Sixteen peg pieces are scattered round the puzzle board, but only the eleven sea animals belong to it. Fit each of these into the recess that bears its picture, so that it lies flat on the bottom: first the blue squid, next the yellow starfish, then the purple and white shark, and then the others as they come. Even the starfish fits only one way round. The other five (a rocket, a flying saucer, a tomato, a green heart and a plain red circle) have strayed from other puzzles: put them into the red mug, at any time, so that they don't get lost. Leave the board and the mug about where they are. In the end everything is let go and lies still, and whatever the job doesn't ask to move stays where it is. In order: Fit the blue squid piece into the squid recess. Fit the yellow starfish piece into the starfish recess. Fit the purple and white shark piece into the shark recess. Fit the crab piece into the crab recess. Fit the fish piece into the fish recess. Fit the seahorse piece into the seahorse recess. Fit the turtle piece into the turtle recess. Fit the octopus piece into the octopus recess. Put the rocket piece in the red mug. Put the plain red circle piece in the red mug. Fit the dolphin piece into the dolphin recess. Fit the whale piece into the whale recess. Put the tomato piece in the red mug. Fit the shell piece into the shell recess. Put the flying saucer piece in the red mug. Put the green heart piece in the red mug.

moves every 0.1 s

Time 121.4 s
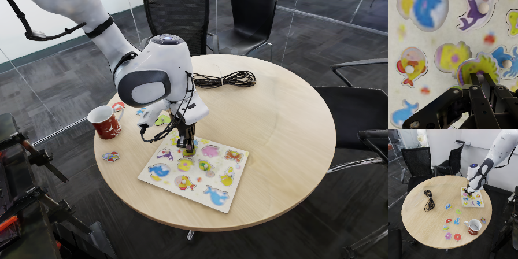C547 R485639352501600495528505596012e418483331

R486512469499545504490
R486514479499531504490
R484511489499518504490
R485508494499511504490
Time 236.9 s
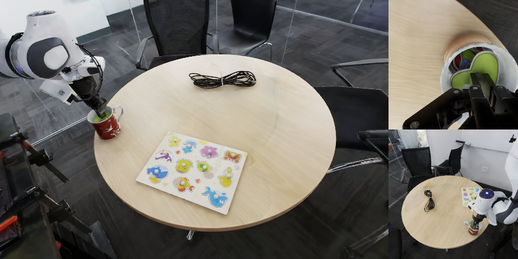C547 R403629392501600500417501556012e386464347

R500499499500500501509
R500497499500500501509
R500496499
R500493499
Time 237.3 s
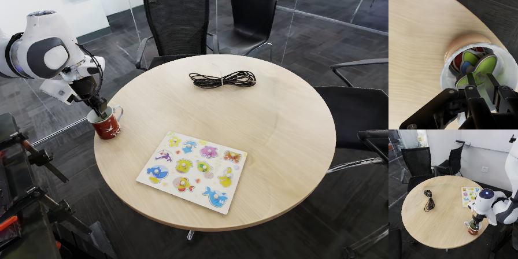C547 R403629392501600500417501556020e386464347

R500491499
R500479499500500501509
R501467499500500501509
R508452491500499501540
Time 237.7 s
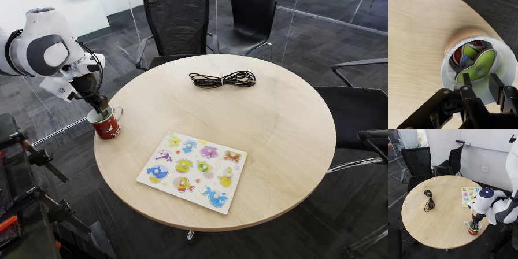C547 R405627393501600501417500556032e386462345

R515440481499498502540
R530433465499497502540
R544430453498495502540
R555431443498494501536
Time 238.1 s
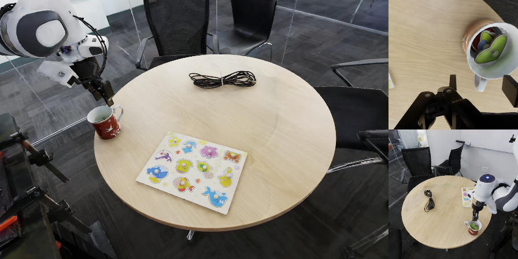C547 R416611388501600502417500556066e389451334

R558434439498493501527
R558446439498492501517
R555458440498492502508
R553473443498492502500
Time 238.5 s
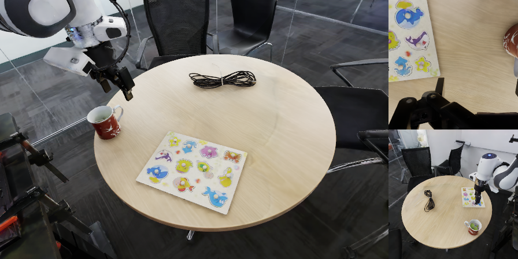C547 R438597372502600501415502552089e393442317

R552485446499492503500
R553492450499492503500
R557495453500493503500
R560496456500493503500
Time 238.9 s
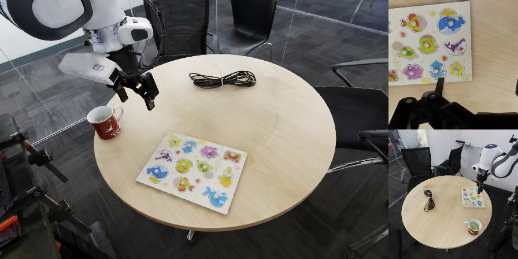C547 R457594356503600500412503547089e397442309

R562499458500493503500
R557502463500493503500
R553503468501494503500
R536504480501495504500
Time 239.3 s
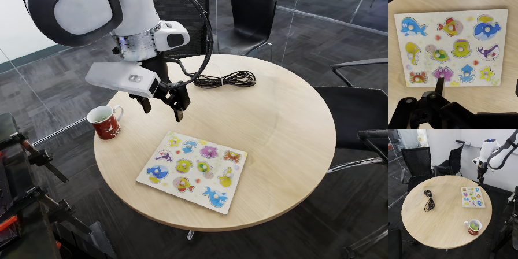C547 R475593342503600499410503543089e404444304

R523504490501496504500
R509503499501496504500
R502502505501497503500
R498500506501497503500
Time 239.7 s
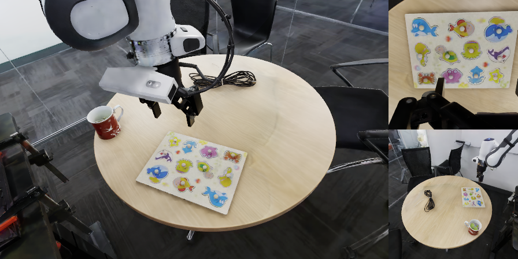C547 R480594340502600499409503542089e407446303

R497500505501498503500
R497499504501498503500
R497499503501498503500
R498499503501498502500
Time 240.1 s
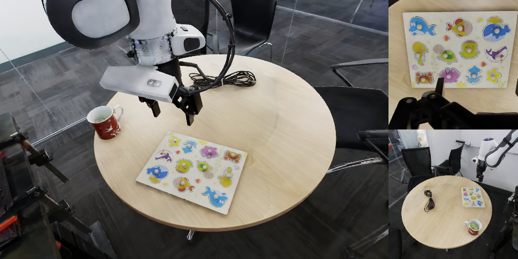C547 R480594341501600499409502541089e407446303

hold
hold
hold
hold
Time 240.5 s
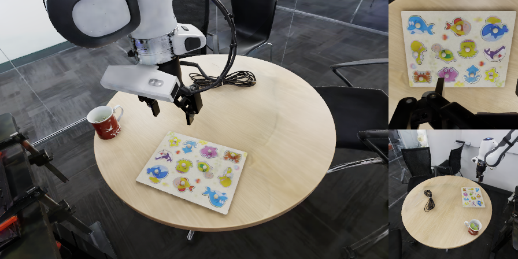C547 R480594341500600500408500540089e407446303

hold
hold
hold
hold
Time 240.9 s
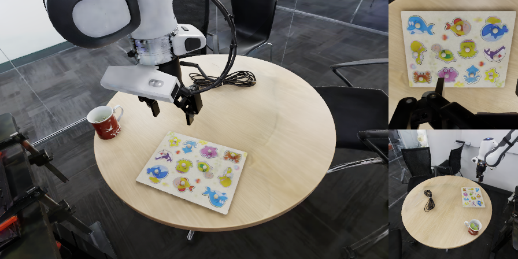C547 R479594341500600500408500540089e407446302

hold
hold
hold
hold
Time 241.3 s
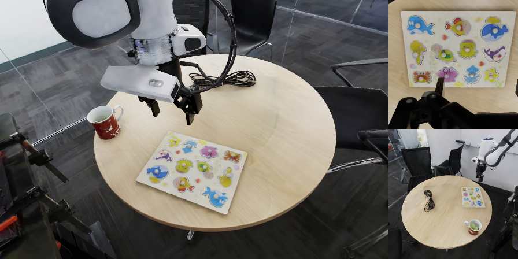C547 R479594341500600500408500540089e407446302

hold
hold
hold
hold
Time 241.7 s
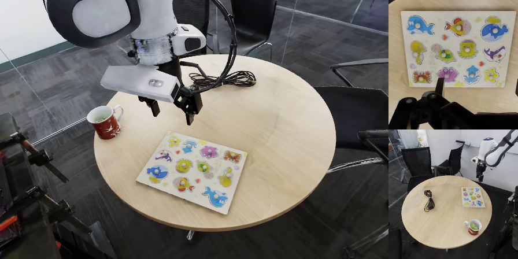C547 R479594341500600500408500540089e407446302

done
